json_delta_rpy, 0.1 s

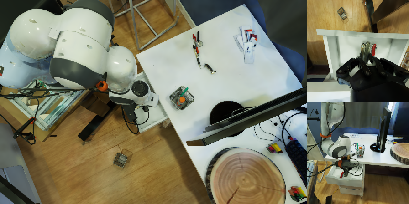R 335 172 -54, -5 -1 -100, -93 36 4, 31. Camera 526 42 1038, -13 16 -98, 78 63 0

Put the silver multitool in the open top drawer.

{"arm": {"position": {"x": 0.1, "y": 0.1, "z": -7.8}, "rotation": {"roll": 0.1, "pitch": 0.0, "yaw": -0.2}, "grip": 0.00}}
